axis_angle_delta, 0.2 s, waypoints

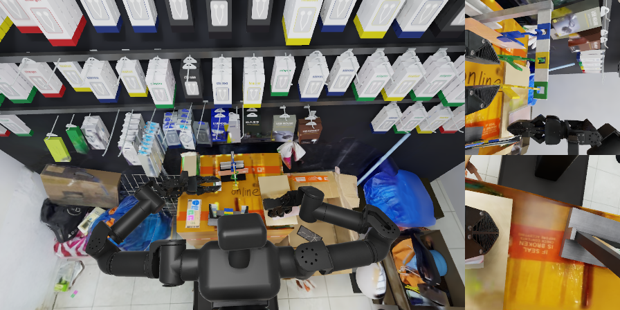R 266 -178 24, -6 32 -95, 98 18 0, 0. L 379 87 148, 17 -95 -26, -98 -18 0, 30. Camera -81 25 1275, 48 -1 -88, -1 -100 0

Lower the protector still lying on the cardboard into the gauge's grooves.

right position: 0.3 -0.7 0.0; rotation: -0.30 -0.17 -0.94 0.4
left position: 0.0 -0.1 -0.1; rotation: -0.92 0.11 0.39 0.2; gripper: 3.1
